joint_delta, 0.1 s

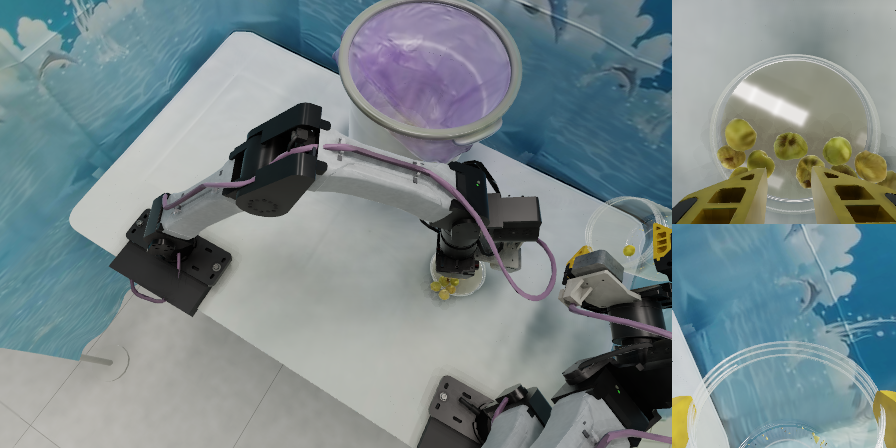R joints -30 40 12 24 -52 -68, 271 -318 226, 93 37 -4, 19 -38 91, 93. L joints -64 135 112 -54 0 6, 219 -150 43, 10 -20 -97, -94 -34 -2, 23. Camera -99 -69 758, 35 18 -92, 49 -87 1

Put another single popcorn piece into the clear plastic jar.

R500500500500500500493 L499499490522501519499
